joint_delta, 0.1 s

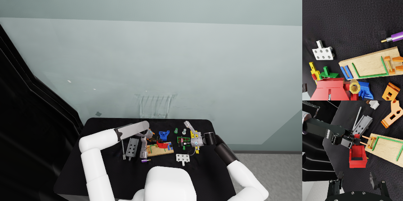R joints 55 54 -58 -89 99 61 21, 444 -90 223, 7 85 -52, 48 -49 -73, 55. L joints -108 29 123 -83 19 -37 -22, 494 20 183, 17 -46 -87, 22 88 -42, 16. Camera -79 65 1197, 70 2 -71, 5 -100 3

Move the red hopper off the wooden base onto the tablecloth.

R504503494500503496501499 L498500497501496500501484
